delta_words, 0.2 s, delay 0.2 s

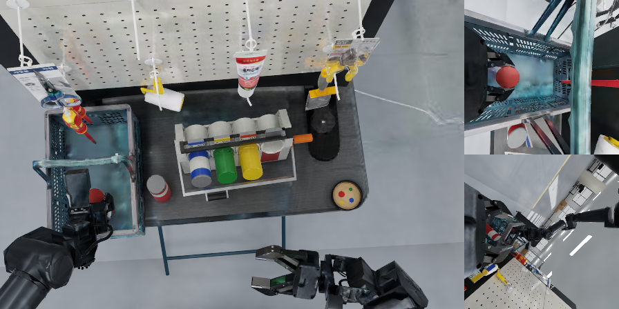R 48 1329 71, -99 -2 12, 10 -64 76, 63. L -314 1477 231, -4 85 53, 100 0 8, 44. Camera 1603, 0 97 22, 100 0 0

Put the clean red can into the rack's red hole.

R left 6 up 1 near 3 tipaway 9 ccw 1 tipright 1 open 1 L right 1 down 3 near 1 tipaway 0 open 20
